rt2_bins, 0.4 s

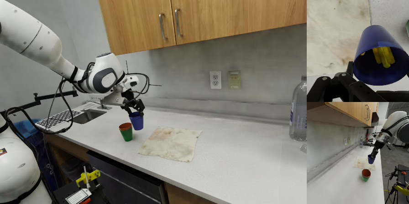R 497 179 189, 30 12 -95, -34 94 1, 78. Camera 141 -564 514, 51 80 -32, 80 -58 -17

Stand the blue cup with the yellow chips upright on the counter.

0 146 43 123 128 129 87 144
